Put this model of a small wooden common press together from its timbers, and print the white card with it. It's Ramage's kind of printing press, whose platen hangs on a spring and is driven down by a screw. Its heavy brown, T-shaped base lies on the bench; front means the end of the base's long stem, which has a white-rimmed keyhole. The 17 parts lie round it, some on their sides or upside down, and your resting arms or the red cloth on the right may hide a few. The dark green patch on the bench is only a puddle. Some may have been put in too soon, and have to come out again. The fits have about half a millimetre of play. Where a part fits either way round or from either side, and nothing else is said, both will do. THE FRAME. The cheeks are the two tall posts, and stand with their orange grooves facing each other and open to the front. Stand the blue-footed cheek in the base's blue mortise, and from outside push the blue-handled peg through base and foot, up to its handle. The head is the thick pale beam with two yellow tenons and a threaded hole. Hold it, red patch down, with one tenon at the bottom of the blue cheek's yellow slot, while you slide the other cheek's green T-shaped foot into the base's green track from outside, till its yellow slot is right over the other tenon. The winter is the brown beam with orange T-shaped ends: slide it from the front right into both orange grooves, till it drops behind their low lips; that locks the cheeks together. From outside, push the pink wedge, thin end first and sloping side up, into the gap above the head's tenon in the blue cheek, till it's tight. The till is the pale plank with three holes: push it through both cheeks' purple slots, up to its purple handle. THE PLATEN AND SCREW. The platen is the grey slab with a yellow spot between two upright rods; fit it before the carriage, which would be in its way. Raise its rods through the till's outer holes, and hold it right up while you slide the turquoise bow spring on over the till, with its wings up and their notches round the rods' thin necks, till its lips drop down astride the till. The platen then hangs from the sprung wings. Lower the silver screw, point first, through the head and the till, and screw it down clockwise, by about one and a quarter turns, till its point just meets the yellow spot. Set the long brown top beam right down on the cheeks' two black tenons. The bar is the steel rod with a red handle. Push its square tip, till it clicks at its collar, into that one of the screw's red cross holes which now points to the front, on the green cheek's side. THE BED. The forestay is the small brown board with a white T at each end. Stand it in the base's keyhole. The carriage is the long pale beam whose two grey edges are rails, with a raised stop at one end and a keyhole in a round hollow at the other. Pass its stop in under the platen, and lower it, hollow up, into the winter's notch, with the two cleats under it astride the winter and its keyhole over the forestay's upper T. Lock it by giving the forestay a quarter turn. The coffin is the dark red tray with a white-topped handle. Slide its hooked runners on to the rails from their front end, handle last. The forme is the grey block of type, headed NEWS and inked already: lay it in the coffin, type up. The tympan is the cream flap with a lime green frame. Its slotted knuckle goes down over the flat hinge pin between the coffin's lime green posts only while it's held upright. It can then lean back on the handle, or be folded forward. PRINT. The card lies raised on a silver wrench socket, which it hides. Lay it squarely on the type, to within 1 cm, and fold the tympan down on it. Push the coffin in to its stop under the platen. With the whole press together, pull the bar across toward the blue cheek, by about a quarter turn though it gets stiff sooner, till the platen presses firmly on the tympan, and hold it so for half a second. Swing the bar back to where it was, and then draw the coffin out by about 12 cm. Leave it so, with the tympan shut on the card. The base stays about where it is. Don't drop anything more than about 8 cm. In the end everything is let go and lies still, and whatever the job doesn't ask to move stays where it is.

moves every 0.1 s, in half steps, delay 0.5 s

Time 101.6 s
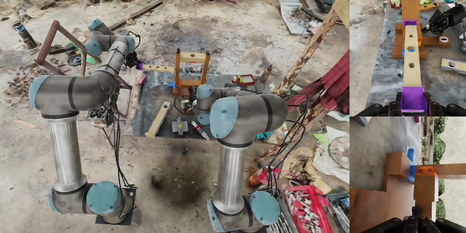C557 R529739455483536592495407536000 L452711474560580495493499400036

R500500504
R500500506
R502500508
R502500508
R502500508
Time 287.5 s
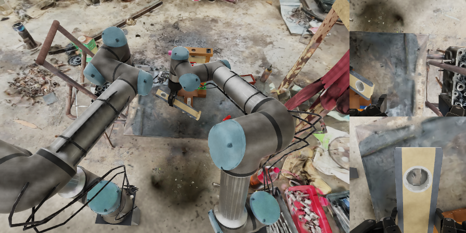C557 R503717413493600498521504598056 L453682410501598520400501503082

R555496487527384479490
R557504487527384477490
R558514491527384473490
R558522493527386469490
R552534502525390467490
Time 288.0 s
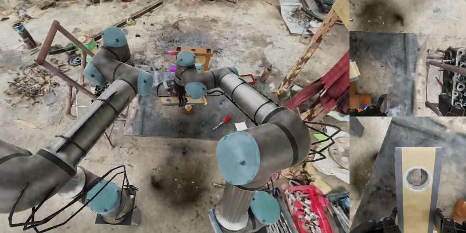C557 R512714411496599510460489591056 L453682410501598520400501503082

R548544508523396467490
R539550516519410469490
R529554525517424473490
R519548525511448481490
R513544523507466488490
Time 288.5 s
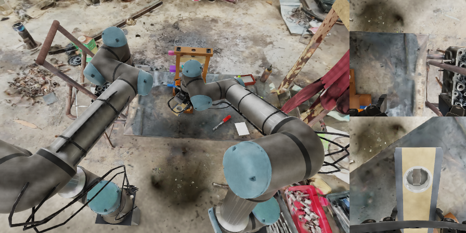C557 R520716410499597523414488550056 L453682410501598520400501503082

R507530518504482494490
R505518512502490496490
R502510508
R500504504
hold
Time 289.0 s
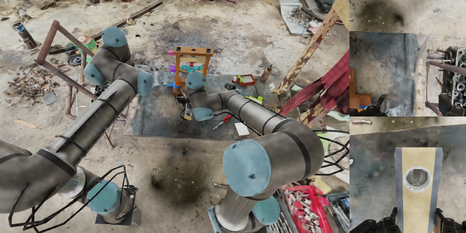C557 R525724413502595531401498511056 L453682410501598520400501503082

hold
hold
hold
R501498512
R501500522502502500490
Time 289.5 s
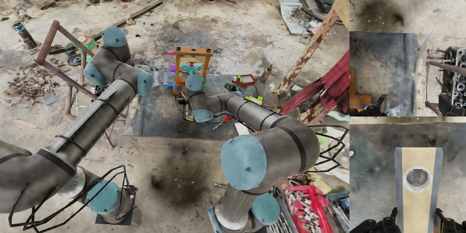C557 R526726414502595532400500506056 L453682410501598520400501503082

R502500534
R502502544
R505500560
R505500572
R508500582502502500490
R508500588
R506500590504500500490
R506502592
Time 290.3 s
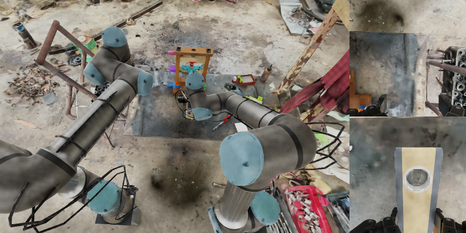C557 R526726418502594533400500507056 L453682410501598520400501503082

R506502590
R506502586
R505502570
R505502556
R504502536
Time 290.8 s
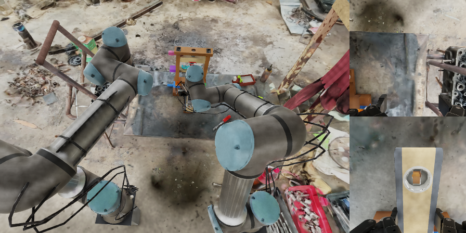C557 R527726431503594534400500507056 L453682410501598520400501503082

R503502522
R503500512
R500500506
hold
hold
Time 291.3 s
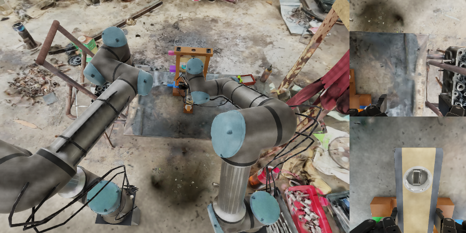C557 R527726442503594535400500507056 L453682410501598520400501503082

hold
hold
hold
R500502498502500504490
R500504498502500508490
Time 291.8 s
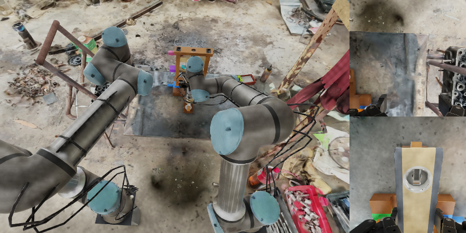C557 R528726444503594535400500507056 L453682410501598520400501503082

R500506498502500510490
R500504498503500512490
R500504498501498514490
R500504498501498514490
R500504500501498512490
R500504500500498510490
R500502500500500510490
R500502500502500508490
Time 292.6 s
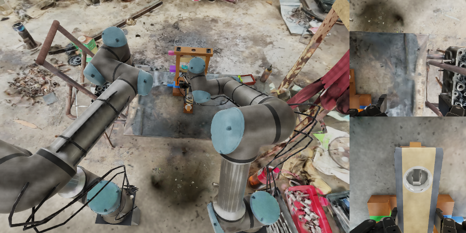C557 R527728444498594535400496507056 L453682410501598520400501503082

R500502500502500508490
R500504500502500508490
R500502500500500506490
hold
hold
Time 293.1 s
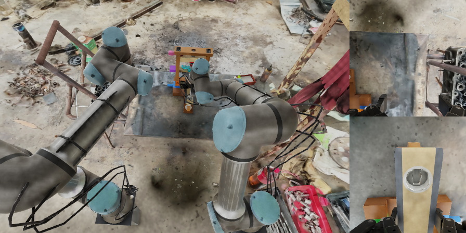C557 R527729444492593535401490506056 L453682410501598520400501503082

hold
hold
hold
hold
R502500500
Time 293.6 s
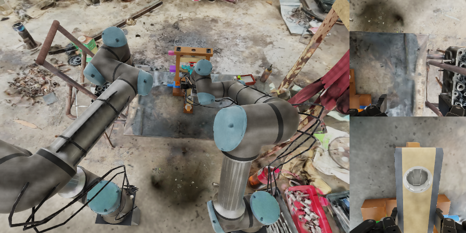C557 R527729444489593536401486507056 L453682410501598520400501503082

R502502500
R502504500
R502506500
R500506500
R502506500502502500490
R502504500502504498490
R502504500500504492490
R500504500499504486490
R498504500499502482490
R498504502499500480490
R498506502499500480490
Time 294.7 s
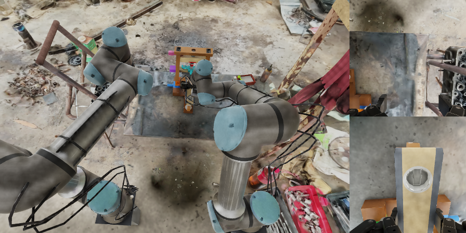C557 R528730443489593536401486507056 L453682410501598520400501503082

R498506502497500482490
R498508500497500488490
R498508500498500492490
R498508500
R498506500
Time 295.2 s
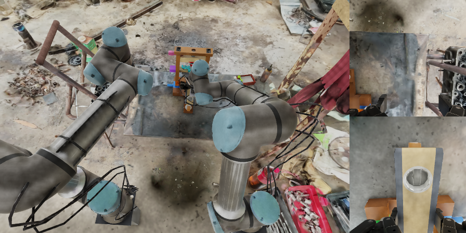C557 R528730443497593536401494508056 L453682410501598520400501503082

R498506502
R498504502
R498504502
hold
hold
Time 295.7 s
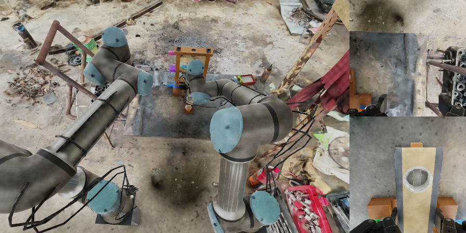C557 R528730443502594535400499508056 L453682410501598520400501503082

hold
hold
hold
hold
R500498500502498502490
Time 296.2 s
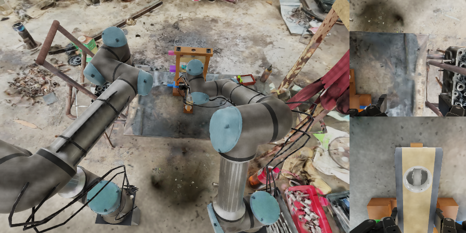C557 R528731444502594535400500508056 L453682410501598520400501503082

R500498500502498506490
R500498500502498508490
R500498500500498510490
R500496500500498510490
R500494500500498510490
R500494498500498508490
R500496498498498508490
R500496498
R500496498
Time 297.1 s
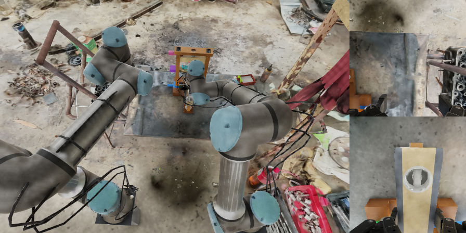C557 R527731444499594535400496507056 L453682410501598520400501503082

hold
hold
hold
hold
hold
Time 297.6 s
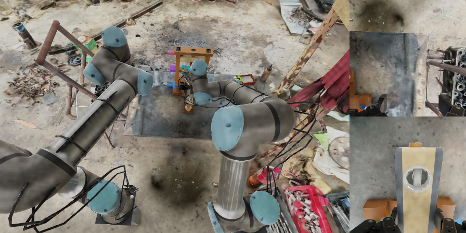C557 R527731444495594534400493506056 L453682410501598520400501503082

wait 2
R500502502502502498490
R502502502
R502502502502502496490
R502504502502502494490
R500504500500500492490
R500504500500500490490
R500504500498500490490
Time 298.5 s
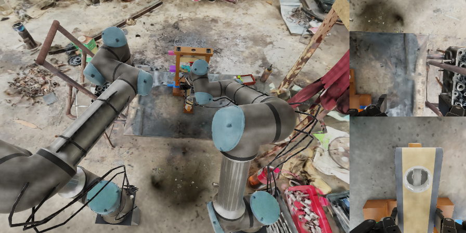C557 R527731443495594534401492506056 L453682410501598520400501503082

R500502500498500490490
R500502500498500494490
hold
hold
hold
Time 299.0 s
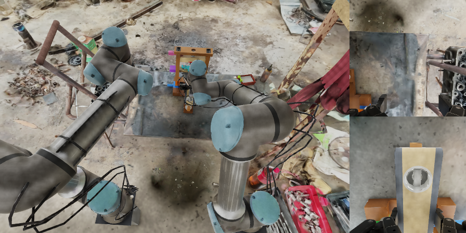C557 R528731443499594535400496507056 L453682410501598520400501503082

hold
hold
R500500500500500500514
R500500500500500500514
R500500500500500500514
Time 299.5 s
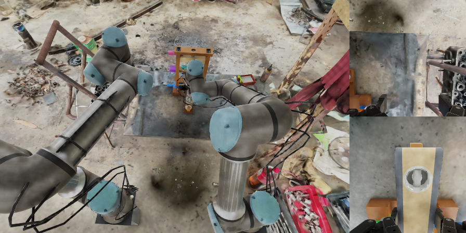C557 R527731443502594534400499507056 L453682410501598520400501503082

R500500500500500500514
R500500500500500500514
hold
hold
hold
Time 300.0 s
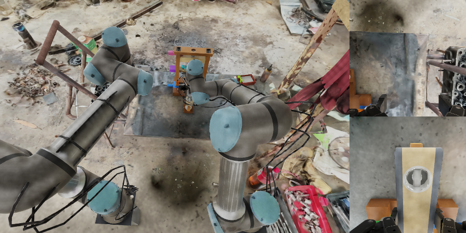C557 R527731443502594534400499507056 L453682410501598520400501503082

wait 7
R500470490
R499440478
R497428470504500500490
R494424464508500500490
R487452443524500497490
R480480423538502494490
R479494385554502494494
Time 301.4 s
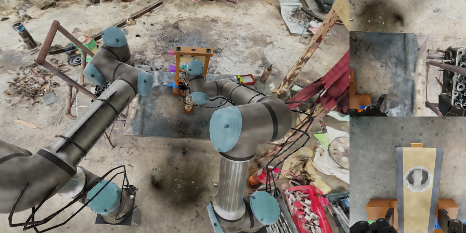C557 R528730443502594534400499507070 L453682410501598520400501503082

R477502351568502493500
R491520342570502493500
R503534344568502493500
R518560379560502493500
R530582411552502494500
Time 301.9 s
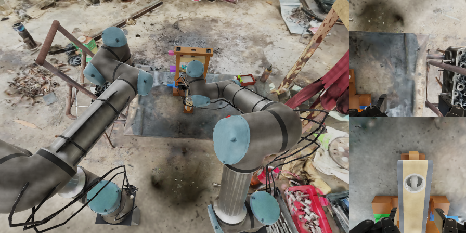C557 R526723435503590544400500507060 L453682410501598520400501503082

R532596460542502496500
R532602499534502496500
R525578511522500497500
R517552513514500497500
R510530508506500498500
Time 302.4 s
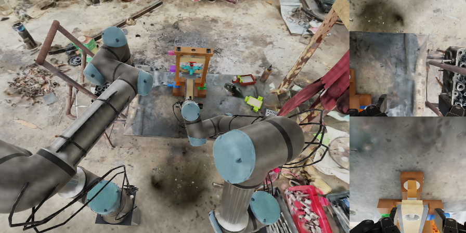C557 R525729415507569572400501508060 L453682410501598520400501503082

R506514504
R504506502
R502502502
R502502500
hold
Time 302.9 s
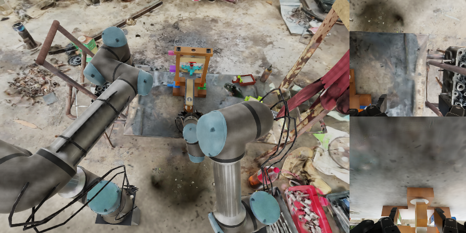C557 R529740414508559580400502508060 L453682410501598520400501503082

hold
hold
hold
R500508510
R501516522
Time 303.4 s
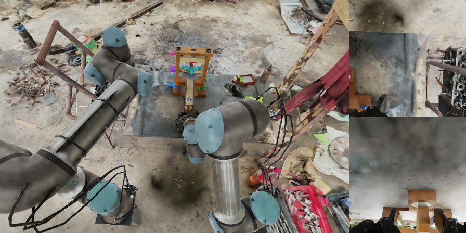C557 R529741415508559581400502509060 L453682410501598520400501503082

R503520530502500502500
R504522534
R507518524
R509512514
R508506506
R506502502
R504502502
R502502500
hold
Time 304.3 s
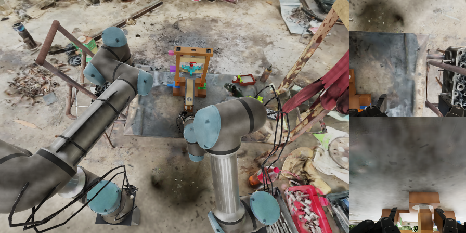C557 R530744418508558581400502509060 L453682410501598520400501503082

R502502500
R504502498500498502500
R506500498500496504500
R506500500500494504500
R506500500500494504500
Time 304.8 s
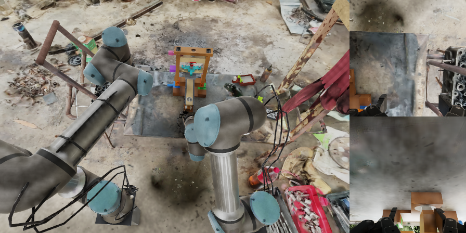C557 R531745419508558581400501509060 L453682410501598520400501503082

R506500500500494504500
R506500500500494504500
R508500502500494504500
R508498502500494504500
R508498502500494504500
R506498502500494506500
